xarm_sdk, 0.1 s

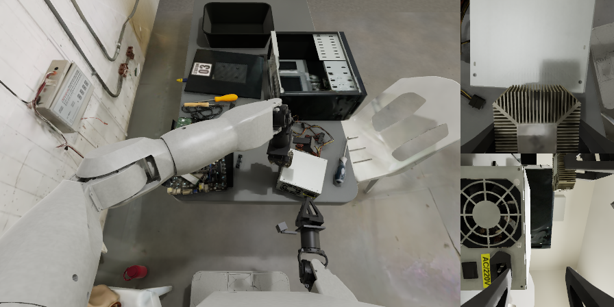R 381 -204 102, 100 -7 1, -1 0 100, 48. L 533 -125 148, -11 -26 -96, -96 28 4, 62. Base. Head 0 62. Camera 162 57 855, 47 0 -88, 1 -100 0
right.set_servo_cartesian([380.8, -204.4, 101.8, 89.6, -0.3, 85.9])
right.set_gripper_position(458)
left.set_servo_cartesian([532.6, -124.8, 147.8, 177.6, -16.4, -105.5])
left.set_gripper_position(588)
base.move(0.0, 0.0, 0.0)
head.move(0.0, 61.6)

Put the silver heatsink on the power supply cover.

right.set_servo_cartesian([380.7, -204.5, 101.6, 89.6, -0.2, 85.9])
right.set_gripper_position(474)
left.set_servo_cartesian([516.7, -180.5, 155.3, 179.4, -15.8, -102.1])
left.set_gripper_position(204)
